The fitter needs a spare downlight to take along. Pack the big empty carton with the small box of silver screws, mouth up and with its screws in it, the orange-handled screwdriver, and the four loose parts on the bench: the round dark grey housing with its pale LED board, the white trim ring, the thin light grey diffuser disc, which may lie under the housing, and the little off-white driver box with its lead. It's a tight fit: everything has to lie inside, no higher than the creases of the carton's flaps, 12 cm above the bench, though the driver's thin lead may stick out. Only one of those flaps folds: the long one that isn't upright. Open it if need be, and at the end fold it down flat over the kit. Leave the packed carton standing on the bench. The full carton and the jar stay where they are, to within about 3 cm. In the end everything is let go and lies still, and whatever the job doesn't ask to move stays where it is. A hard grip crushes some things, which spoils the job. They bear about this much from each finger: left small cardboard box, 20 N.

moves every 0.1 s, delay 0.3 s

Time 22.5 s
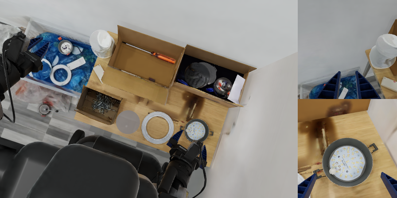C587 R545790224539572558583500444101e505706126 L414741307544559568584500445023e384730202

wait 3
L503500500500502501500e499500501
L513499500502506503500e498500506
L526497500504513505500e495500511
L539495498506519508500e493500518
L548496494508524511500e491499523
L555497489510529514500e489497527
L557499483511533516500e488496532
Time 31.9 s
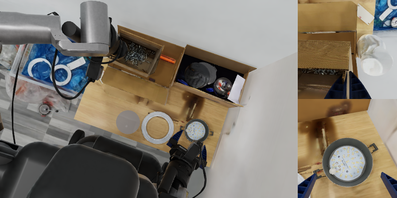C587 R545790224539572558583500444101e505706126 L470743300502600506406500534003e406659284

hold
L502522502500499501500e508511502
L503570505499498504500e522537503
L496609502499499507500e532558500
L490594494499501507500e525551496
L491544493499501504500e511524497
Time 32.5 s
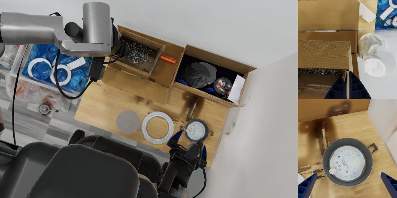C587 R545790224539572558583500444101e505706126 L472750301502600507406499533003e408662285

L498510499
hold
hold
hold
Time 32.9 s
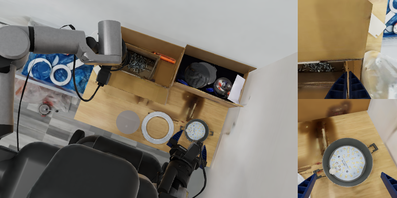C587 R545790224539572558583500444101e505706126 L470778300495600506406493534003e416677284

hold
L497501500500500502500e502501500
L493500502502500505500e505501499
L492499503502500506500e506501499
L496499503501500503500e503500500
L499499502
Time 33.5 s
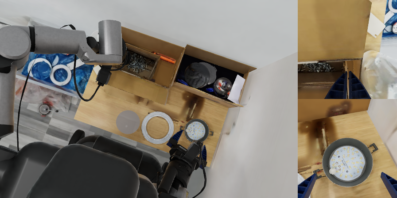C587 R545790224539572558583500444101e505706126 L469778301493600507406491534003e417677284

hold
hold
hold
L499500500500500500507
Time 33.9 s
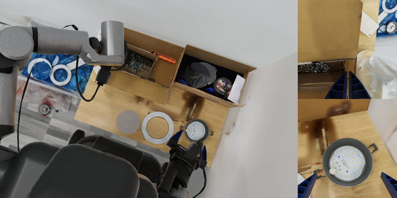C587 R545790224539572558583500444101e505706126 L468778301489599508407487534003e418678284

L499500500500500500507
hold
hold
hold
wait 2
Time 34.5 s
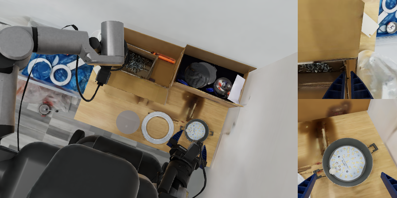C587 R545790224539572558583500444101e505706126 L468778301489599508407487534008e418677284

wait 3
L503494493499499499500e497498501
L509477475494497496500e489492502
L515456457490497493500e480486503
L514443452490498491500e475482502
L508444458493500492500e476483501
L502462474497501495500e484488500
L502483489e494495500
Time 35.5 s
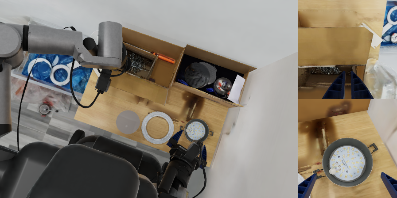C587 R545790224539572558583500444101e505706126 L471766289495600498405496531008e413674285

L501496498
hold
hold
hold
